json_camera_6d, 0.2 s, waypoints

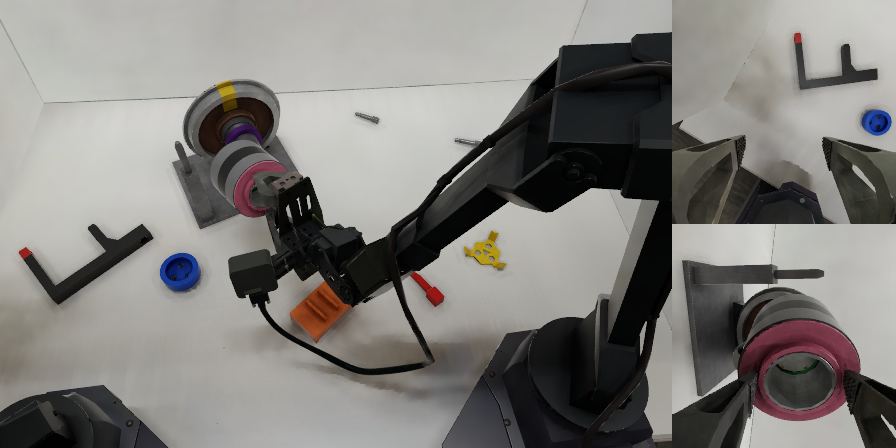R -94 -37 659, -60 -49 63, -11 -73 -68, 57. L -457 24 522, -9 45 89, 80 -50 34, 67. Camera 715, -1 -56 -83
{"right": {"position": [-0.094, -0.037, 0.659], "rotation": [-0.792, 0.475, -0.385, -0.108, -0.729, -0.676], "gripper": 0.057}, "left": {"position": [-0.457, 0.024, 0.522], "rotation": [-0.598, -0.737, 0.315, 0.796, -0.500, 0.341], "gripper": 0.067}}

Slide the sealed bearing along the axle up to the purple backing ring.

{"right": {"position": [-0.054, -0.044, 0.659], "rotation": [-0.838, 0.504, -0.210, -0.178, -0.617, -0.767], "gripper": 0.016}, "left": {"position": [-0.457, 0.024, 0.523], "rotation": [-0.597, -0.738, 0.315, 0.797, -0.499, 0.340], "gripper": 0.068}}
